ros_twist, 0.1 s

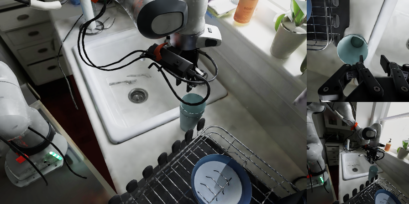R 447 -266 398, -1 -11 -99, 0 99 -11, 42. Camera 64 -514 932, 40 41 -82, 72 -70 0

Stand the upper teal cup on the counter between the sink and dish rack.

twist: {linear: {x: 0.000, y: 0.000, z: 0.000}, angular: {x: 0.00, y: 0.00, z: 0.00}}
gripper: {position: 0.042}
